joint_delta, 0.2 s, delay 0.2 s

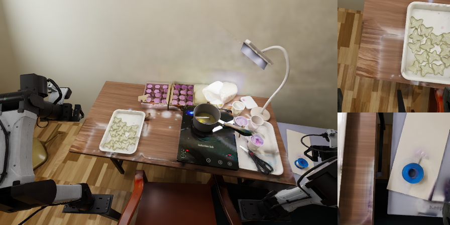R joints -61 89 71 -58 -22 -55, 212 -651 144, 44 -2 -90, -6 -100 0, 98. L joints 14 76 98 -83 5 11, 274 452 312, 49 3 -87, 4 -100 -1, 98. Camera -126 22 847, 62 2 -78, 3 -100 0

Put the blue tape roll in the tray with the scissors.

R463598466616476450494
